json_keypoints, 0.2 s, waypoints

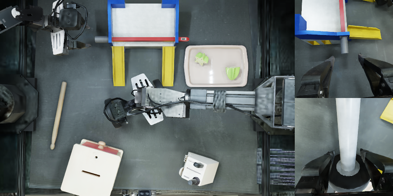R 18 -14 51, 0 1 -100, 92 38 0, 52. L 215 182 104, 0 -64 -77, -100 -2 1, 51. Camera -1 1 854, 3 -1 -100, 1 -100 1
{"right": {"points": [18.6, -15.1, 171.2, -15.0, -28.2, 51.3, 51.3, -0.8, 51.2]}, "left": {"points": [215.3, 259.6, 195.8, 180.0, 181.8, 104.4, 250.8, 183.1, 103.4]}}

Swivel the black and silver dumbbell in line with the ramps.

{"right": {"points": [18.6, -15.1, 171.1, 3.4, -20.6, 51.1, 32.9, -8.4, 51.1]}, "left": {"points": [215.4, 259.5, 195.8, 179.6, 181.6, 104.4, 251.4, 182.9, 103.5]}}
